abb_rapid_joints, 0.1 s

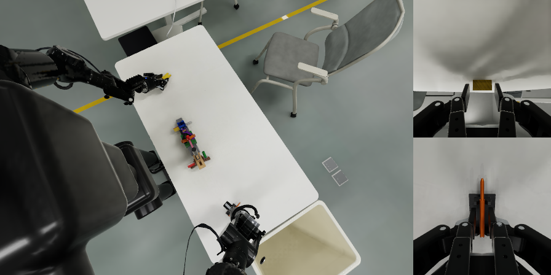R joints 59 -26 -36 47 111 -29 -8, 323 -335 29, 0 0 -100, 36 -93 0, 19. L joints -9 25 -26 -54 103 32 30, 315 455 18, 72 37 -59, -46 89 0, 42. Camera 280 -142 846, 11 21 -97, 89 -46 0
T_ROB_R: MoveAbsJ [58.8,-25.6,-36.4,47.3,110.6,-29.4,-7.5], vmax, fine, tool0;
T_ROB_R: g_MoveTo 19.0;
T_ROB_L: MoveAbsJ [-9.4,24.8,-26.2,-54.5,103.5,31.8,30.0], vmax, fine, tool0;
T_ROB_L: g_MoveTo 41.9;

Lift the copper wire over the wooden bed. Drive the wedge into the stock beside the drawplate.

T_ROB_R: MoveAbsJ [58.9,-23.7,-40.5,45.6,113.5,-27.8,-8.9], vmax, fine, tool0;
T_ROB_R: g_MoveTo 18.2;
T_ROB_L: MoveAbsJ [-8.5,23.7,-29.9,-53.2,105.7,30.3,28.7], vmax, fine, tool0;
T_ROB_L: g_MoveTo 42.5;
